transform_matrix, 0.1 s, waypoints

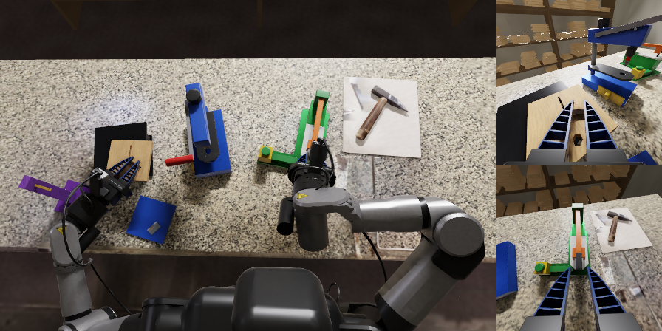R 433 -136 183, 71 -13 -69, -19 -98 -1, 31. L 433 403 128, 83 -51 -23, -53 -85 -1, 19. Camera 147 1 1083, 28 5 -96, 2 -100 -4
right matrix: 0.679 -0.191 0.709 0.433 -0.136 -0.982 -0.134 -0.136 0.721 -0.005 -0.693 0.183; gripper: 0.031
left matrix: 0.195 -0.528 0.827 0.433 -0.127 -0.850 -0.512 0.403 0.973 -0.005 -0.232 0.128; gripper: 0.019

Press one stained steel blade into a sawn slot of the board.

right matrix: 0.674 -0.190 0.714 0.433 -0.132 -0.982 -0.137 -0.135 0.727 -0.002 -0.687 0.183; gripper: 0.032
left matrix: 0.203 -0.525 0.827 0.431 -0.122 -0.851 -0.510 0.404 0.972 0.003 -0.237 0.135; gripper: 0.041
